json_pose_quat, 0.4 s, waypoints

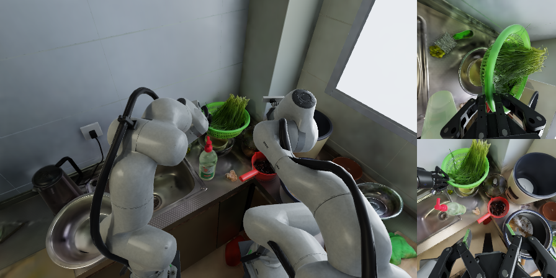R 346 -281 392, 46 1 -89, 2 -100 0, 87. L 624 -78 206, 39 -43 -81, 55 -60 58, 18. Camera -316 56 1079, 70 -10 -71, -14 -99 0
{"right": {"position": [0.346, -0.281, 0.392], "rotation": [0.003, -0.971, -0.008, -0.238], "gripper": 0.087}, "left": {"position": [0.624, -0.078, 0.206], "rotation": [0.285, 0.887, 0.346, 0.109], "gripper": 0.018}}

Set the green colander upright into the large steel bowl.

{"left": {"position": [0.621, -0.078, 0.226], "rotation": [0.291, 0.886, 0.343, 0.112], "gripper": 0.000}}
